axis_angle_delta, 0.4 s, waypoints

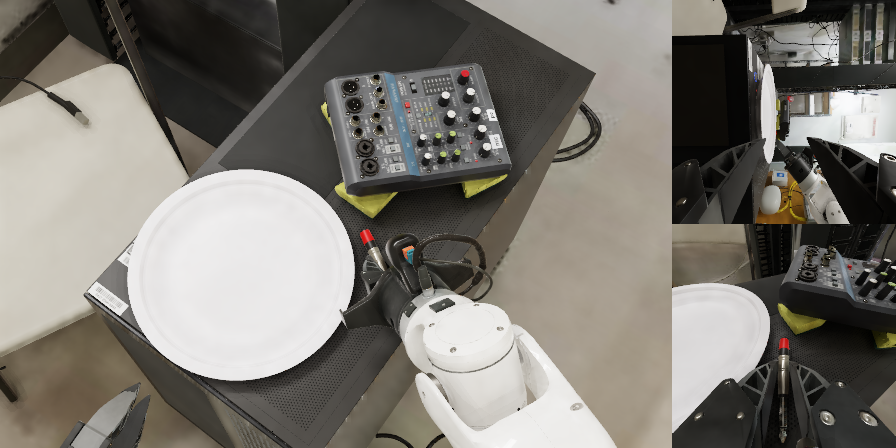R 464 -112 13, 75 14 -65, 20 -98 2, 12. L 348 171 58, 75 -66 -1, 1 -1 100, 50. Camera 111 16 902, 42 -9 -90, -21 -98 0

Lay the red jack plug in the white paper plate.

right position: 0.2 -0.1 3.8; rotation: 0.41 -0.90 -0.12 0.3; gripper: 0.0
left position: 0.0 0.0 0.0; rotation: 0.36 0.41 0.84 0.4; gripper: 5.0
